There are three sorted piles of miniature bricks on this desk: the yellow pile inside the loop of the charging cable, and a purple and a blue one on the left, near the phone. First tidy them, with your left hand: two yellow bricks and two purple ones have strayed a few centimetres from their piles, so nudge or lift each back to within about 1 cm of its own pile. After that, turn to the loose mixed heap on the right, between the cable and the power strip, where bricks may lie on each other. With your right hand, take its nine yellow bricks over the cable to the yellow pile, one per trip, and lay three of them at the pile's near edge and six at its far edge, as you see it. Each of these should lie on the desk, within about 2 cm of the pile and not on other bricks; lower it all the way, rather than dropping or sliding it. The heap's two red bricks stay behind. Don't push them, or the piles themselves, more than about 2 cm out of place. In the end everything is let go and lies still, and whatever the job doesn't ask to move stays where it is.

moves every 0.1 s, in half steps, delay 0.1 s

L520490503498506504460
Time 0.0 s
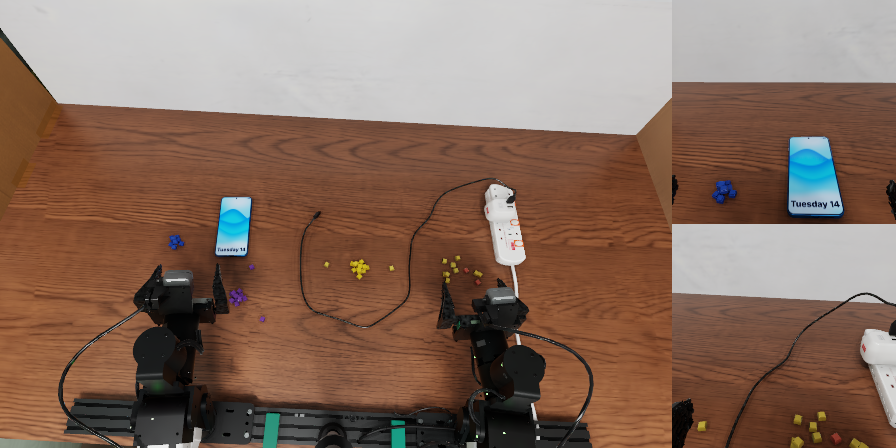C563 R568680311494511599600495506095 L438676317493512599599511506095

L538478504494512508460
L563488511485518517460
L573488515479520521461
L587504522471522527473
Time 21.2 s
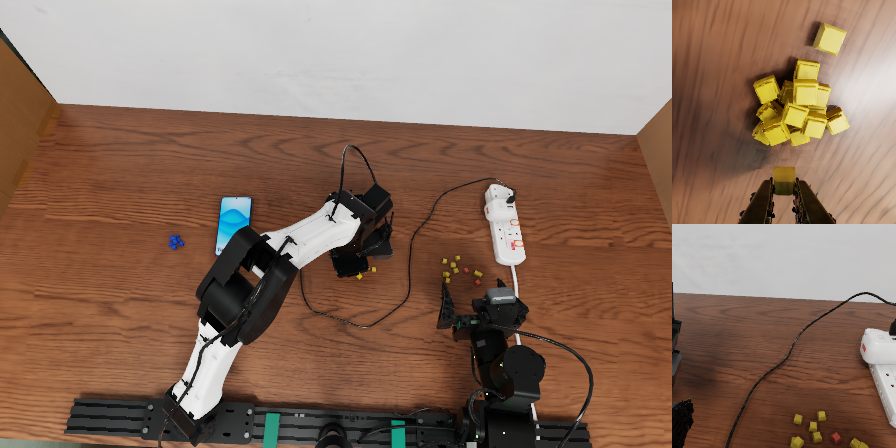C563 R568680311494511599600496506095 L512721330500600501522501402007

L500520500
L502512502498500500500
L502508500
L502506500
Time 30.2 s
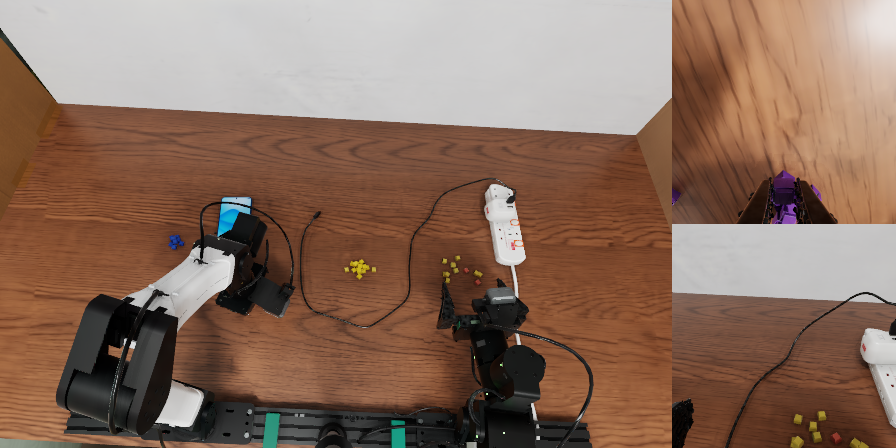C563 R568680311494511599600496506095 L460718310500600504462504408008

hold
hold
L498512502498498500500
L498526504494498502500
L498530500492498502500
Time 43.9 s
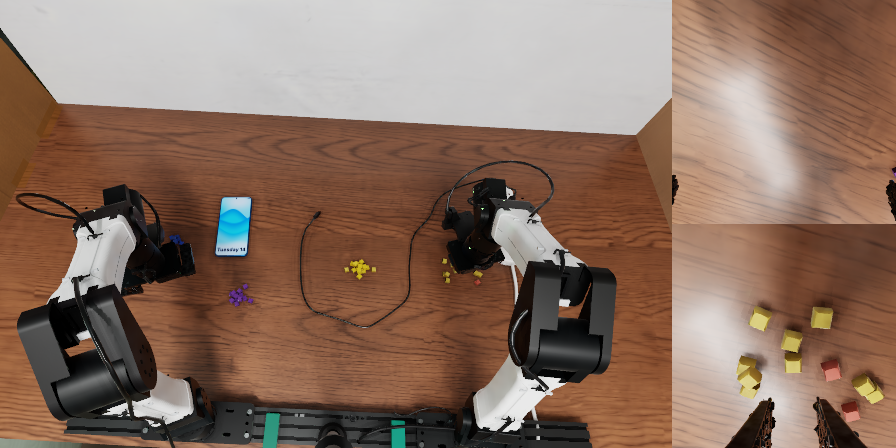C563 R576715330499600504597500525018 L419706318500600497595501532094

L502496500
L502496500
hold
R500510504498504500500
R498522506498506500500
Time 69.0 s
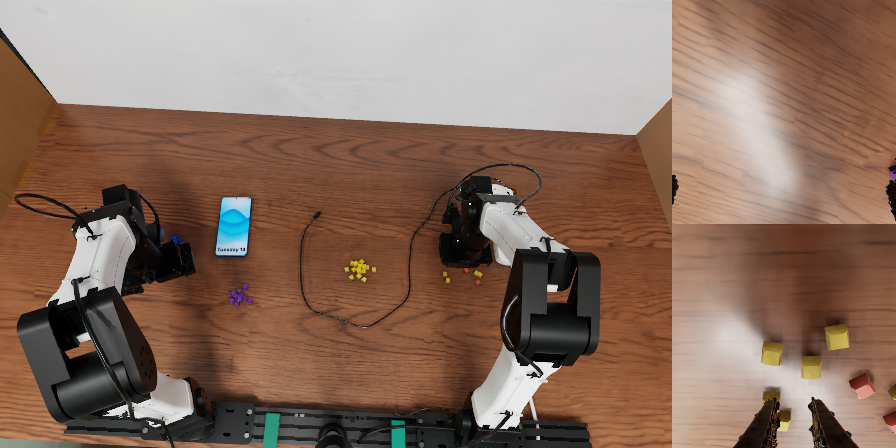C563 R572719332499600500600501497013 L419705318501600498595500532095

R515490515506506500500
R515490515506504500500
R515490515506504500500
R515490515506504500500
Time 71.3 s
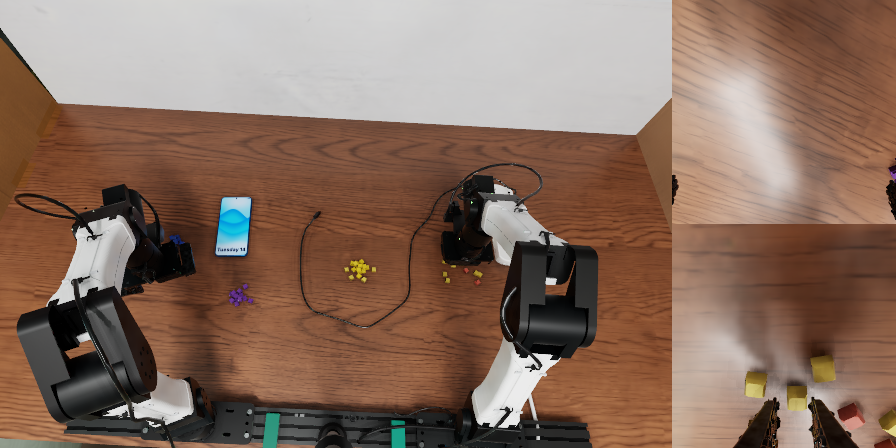C563 R574721335499600502600501497013 L419705318501600498595500532095

R502512492494496498500
R502512492494496498500
R502512494
R502508494
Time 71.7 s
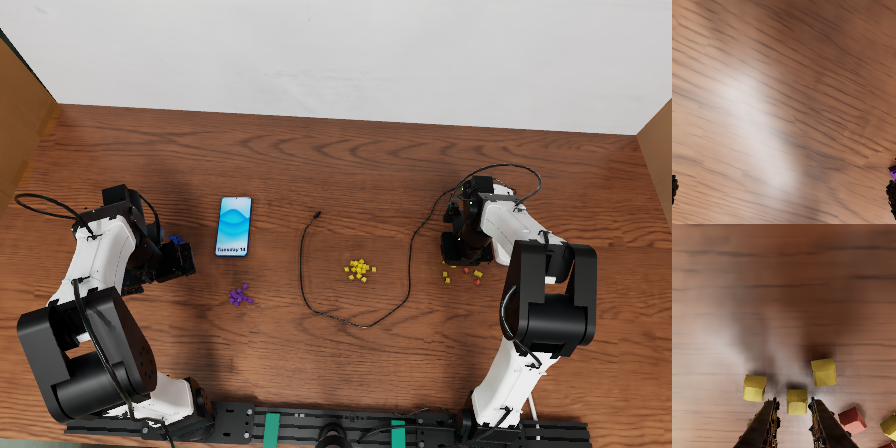C563 R574723334499600500600501498013 L419705318501600498595500532095

R502502496
hold
hold
hold
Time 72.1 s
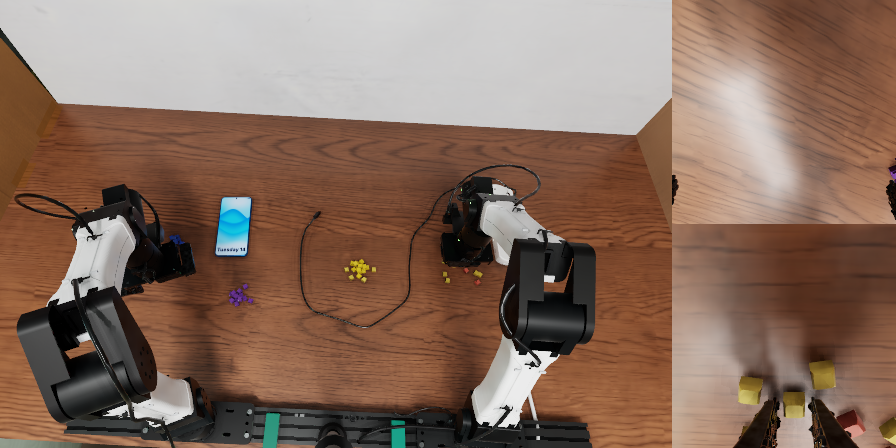C563 R574723334500600500600500499013 L419705318501600498595500532095

R500500500500500500493
R500500500500500500493
hold
hold
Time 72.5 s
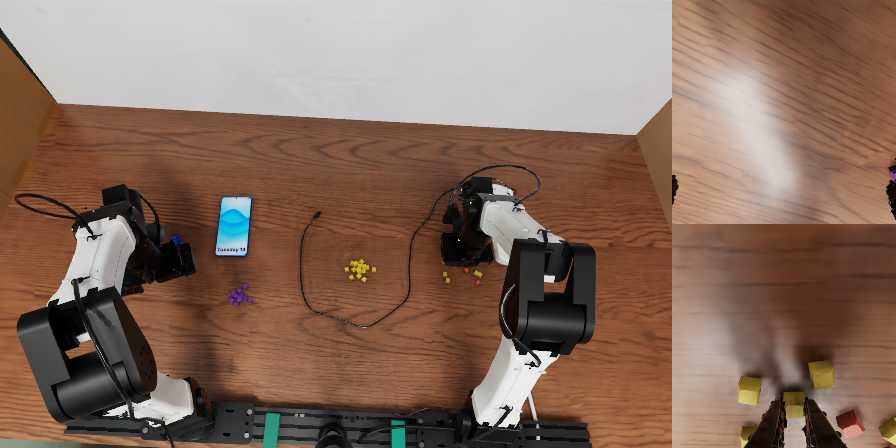C563 R574723334500600500600500499007 L419705318501600498595500532095

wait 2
R500474506508500500500
R499448512516500499500
R498436510516500499500
R498428504516500499500
R476440503514504499500
R456452502512508501500
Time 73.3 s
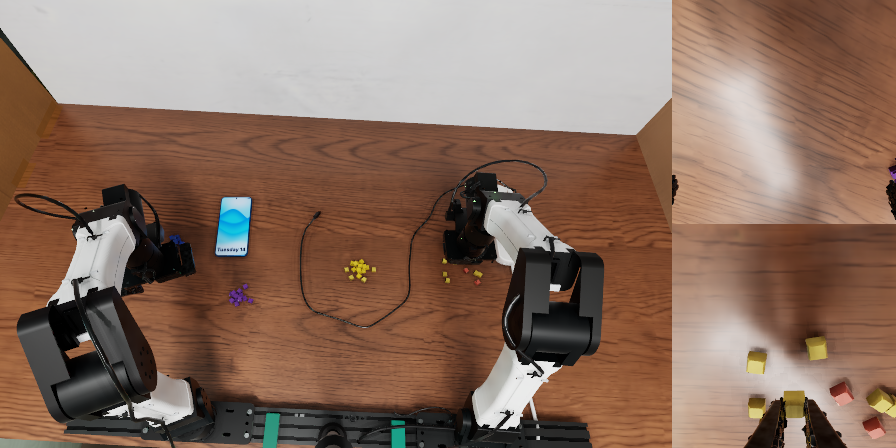C563 R574716333500600503600500499007 L419705318501600498595500532095

R422462494510516504500
R395468487508522504500
R373476476504530506500
R364484464502536508500
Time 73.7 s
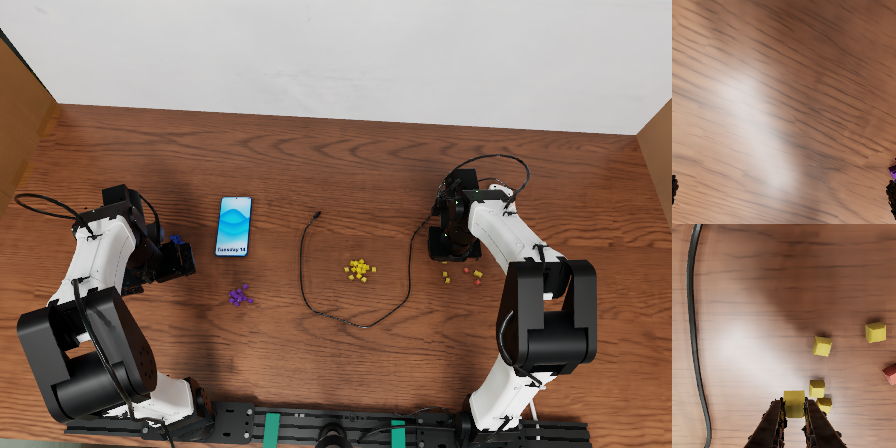C563 R559712333499600506600501495007 L419705318501600498595500532095

R358494466500542508500
R355496473500544508500
R361496472500546508500
R367496476500546508500
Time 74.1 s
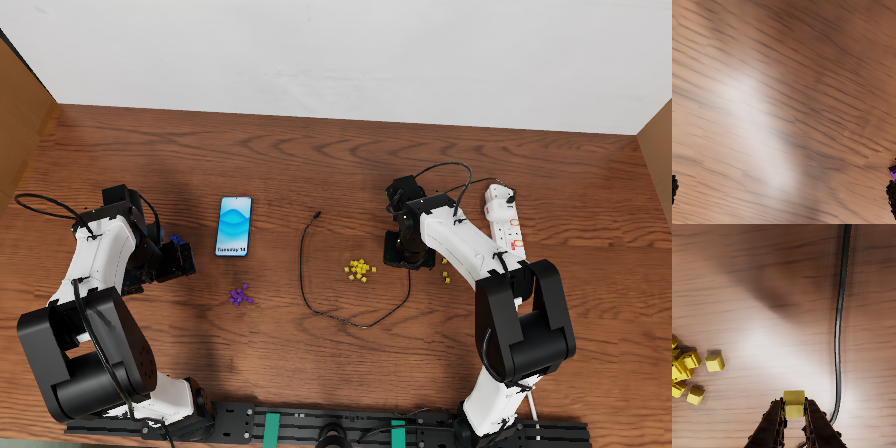C563 R535712329498600506598503483007 L419705318501600498595500532095

R387502475498542508500
R403504478498538506500
R443518475494530502500
R473530471492522498500
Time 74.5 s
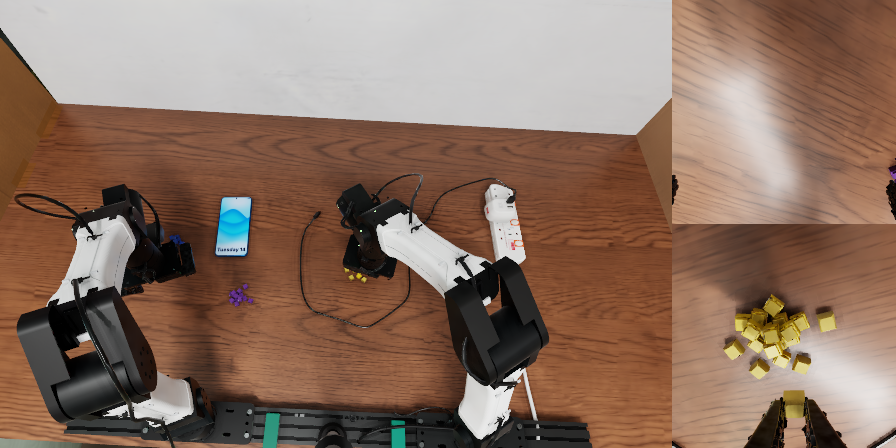C563 R519713325497600506595505469007 L419705318501600498595500532095

R493530476492516498500
R495528482494510498500
R497524482494506498500
R497522482494504498500
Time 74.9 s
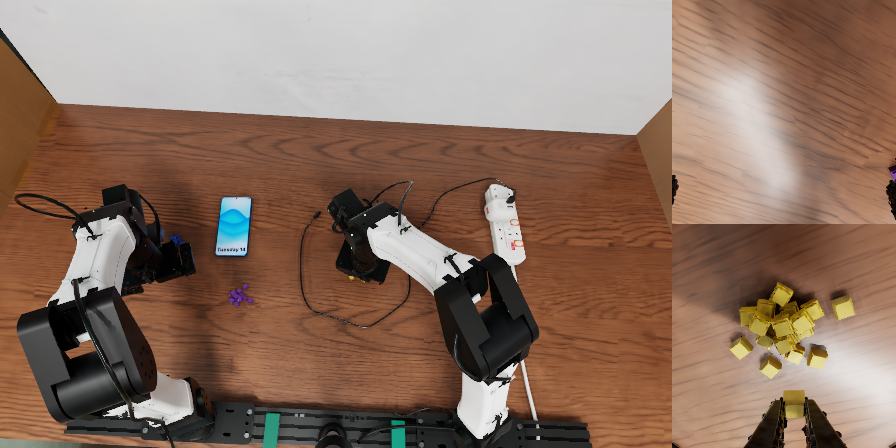C563 R518715324498600504593503463007 L419705318501600498595500532095

R497518482
R497514482
R495514482
R497514482
R497514482
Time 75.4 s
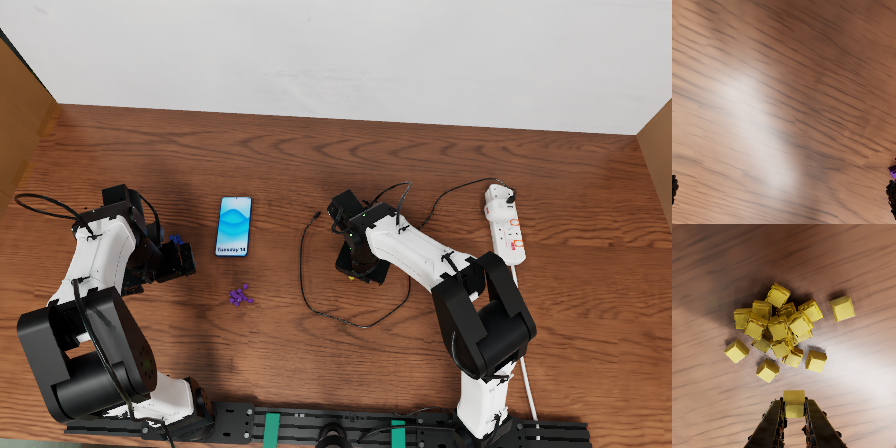C563 R518716324498600504593503463007 L419705318501600498595500532095

R499512484
R498506490
R498504494
R498502496
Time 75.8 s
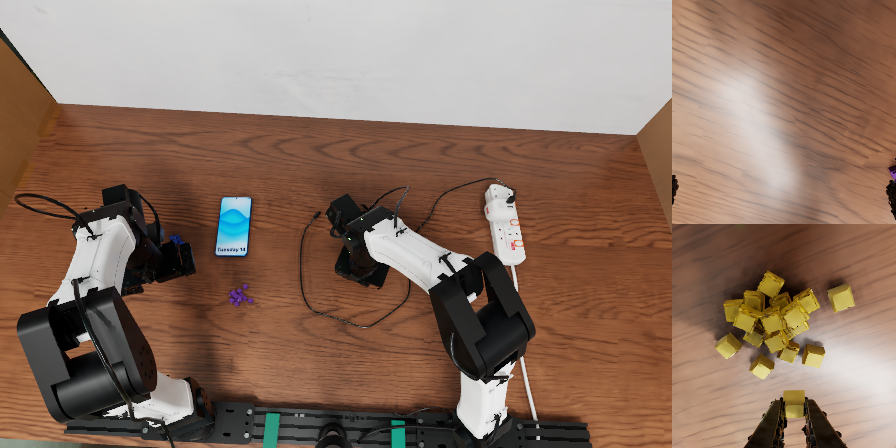C563 R518717322499600503593502462007 L419705318501600498595500532095

hold
hold
hold
R500514500
R500528502498500498500
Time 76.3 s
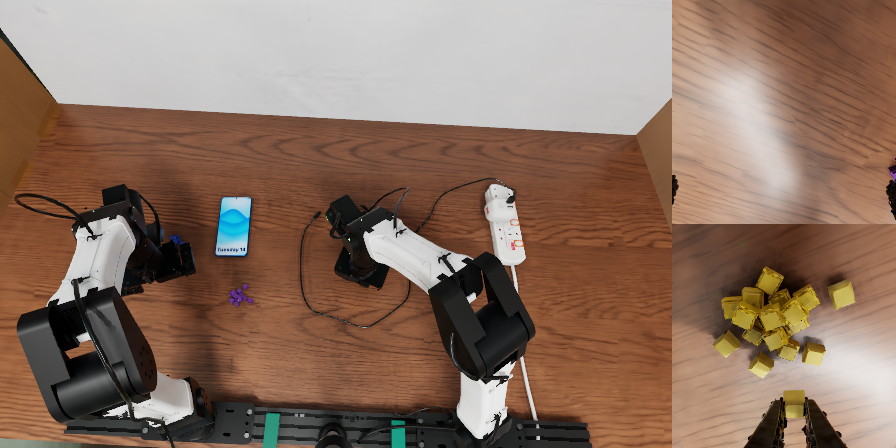C563 R518718322498600503592503462007 L419705318501600498595500532095

R502530500494500496500
R502526498494500496500
R500514502
R498506506
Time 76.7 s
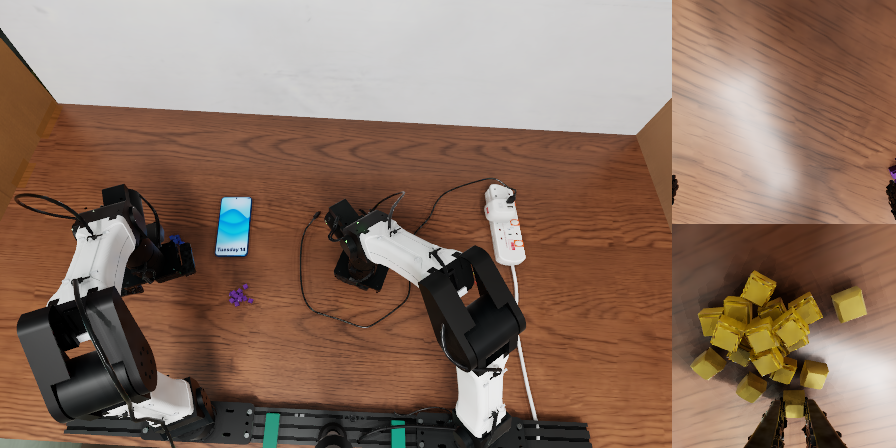C563 R518723321500600499592499462007 L419705318501600498595500532095

R498502506
R498502504
R500502504
R500502504
R500502504
R500502504
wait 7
R498502502500500500506
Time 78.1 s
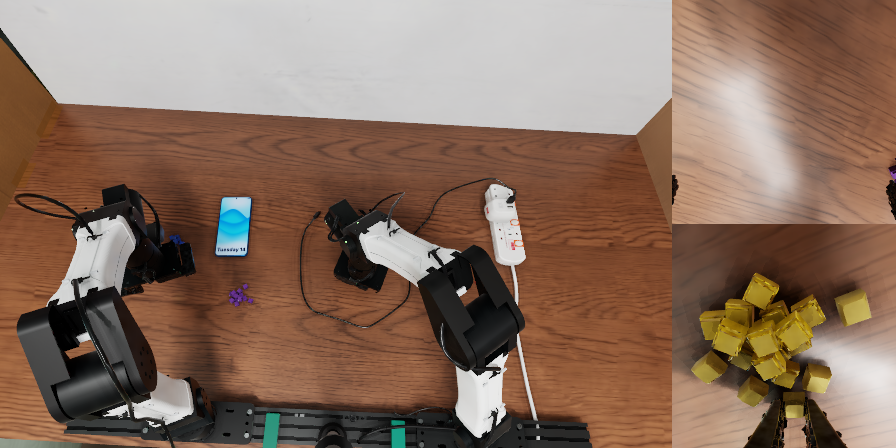C563 R518723321500600500592500462007 L419705318501600498595500532095

R498502502500500500506
hold
hold
hold
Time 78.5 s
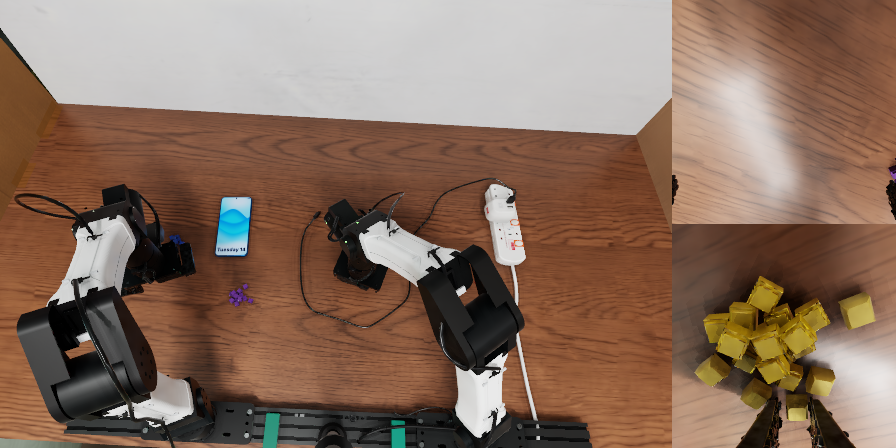C563 R518723322500600500592500462012 L419705318501600498595500532095

hold
R496474504506500504500
R492446508512500507500
R496436506512500507500
R498424502512500507500
R520424509512494507505
R543430518512490505505
R579444526510480504500
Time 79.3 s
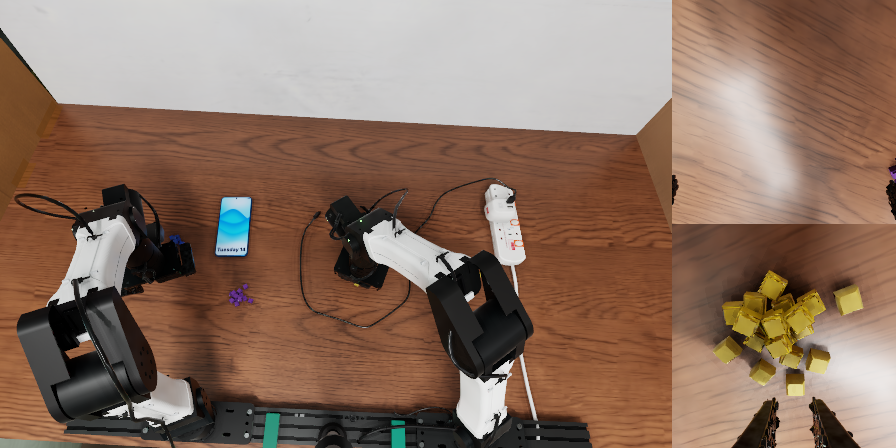C563 R519717323497600504593504463016 L419705318501600498595500532095

R609454529508474500500
R633464528506464496500
R643466526504456494500
R648470535504450494500
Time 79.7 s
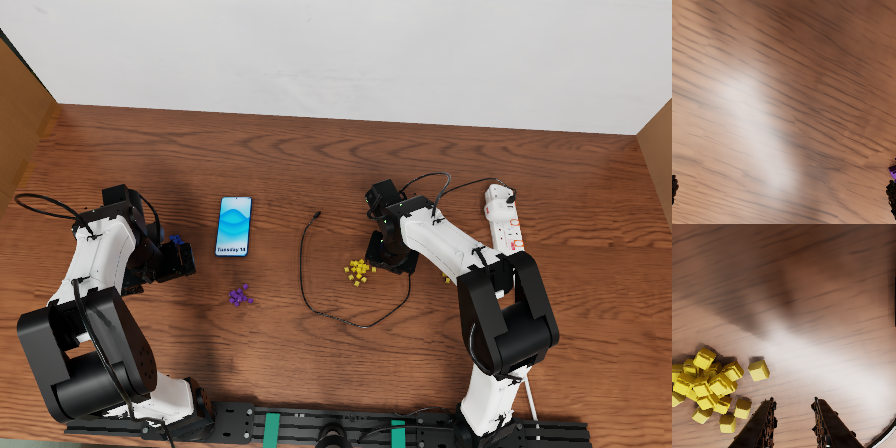C563 R539716331498600504596503471016 L419705318501600498595500532095

R648474545506448494500
R642474546506446496500
R634476544506446496500
R616480531504452494500
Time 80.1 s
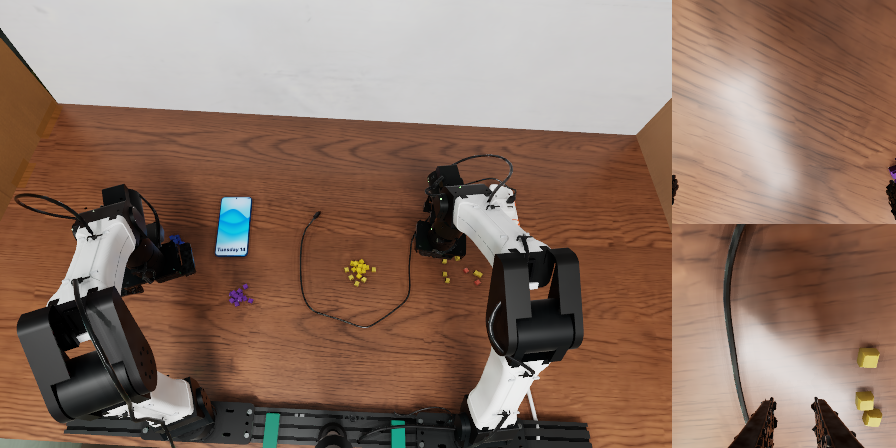C563 R564715338499600505599502489016 L419705318501600498595500532095

R597482526504456494500
R560496507500466496500
R536508488496474498500
R515508485496484500500
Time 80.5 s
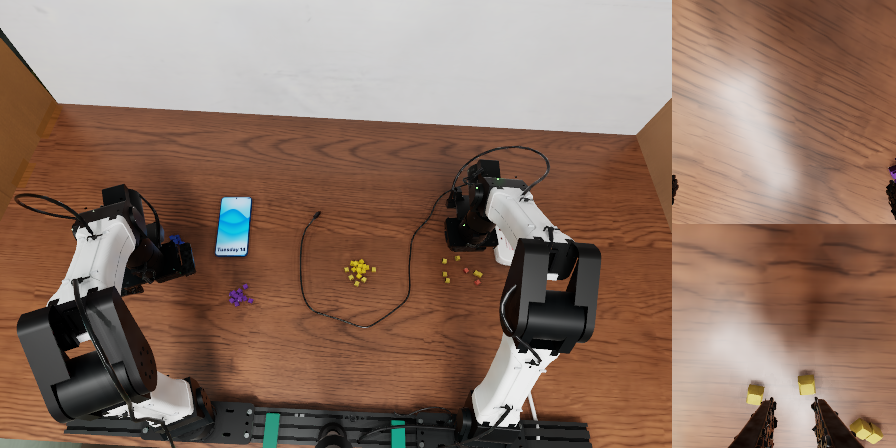C563 R576717341499600503600501505016 L419705318501600498595500532095

R509506488496490500500
R507504488496494500500
R505502488
R506496490
